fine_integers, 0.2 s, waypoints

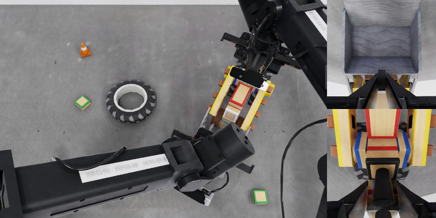R 441 -216 193, 34 -19 -92, 49 87 0, 31. L 271 -122 123, 60 -34 -73, 49 87 0, 9. Camera -3 2 716, 51 0 -86, 1 -100 1
44098,-21614,19283,6909,26628,-1342,3122,27134,-12171,12306,6045,23203,-2414,902

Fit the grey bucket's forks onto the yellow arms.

44089,-21631,19244,7007,26607,-1412,0,28085,-12687,12869,6019,23262,-2343,0
